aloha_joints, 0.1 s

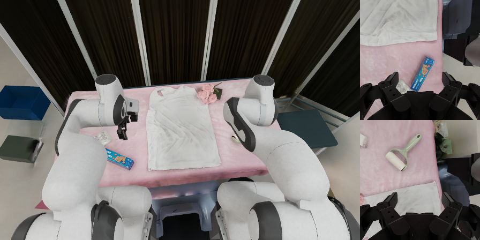R joints -4 -40 -2 -157 0 118 49, 334 -281 287, 2 2 -100, -99 16 -2, 85. L joints 1 -40 0 -154 1 113 45, 329 260 305, -2 1 -100, -100 -1 2, 85. Camera -185 11 1142, 56 -1 -83, -3 -100 -1
[0.017, -0.694, 0.004, -2.679, 0.016, 1.969, 0.785, 1.00, -0.073, -0.691, -0.030, -2.735, 0.001, 2.067, 0.850, 1.00]

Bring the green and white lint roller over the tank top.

[0.017, -0.694, 0.004, -2.679, 0.016, 1.969, 0.785, 1.00, -0.184, -0.485, -0.118, -2.799, 0.044, 2.335, 0.958, 1.00]
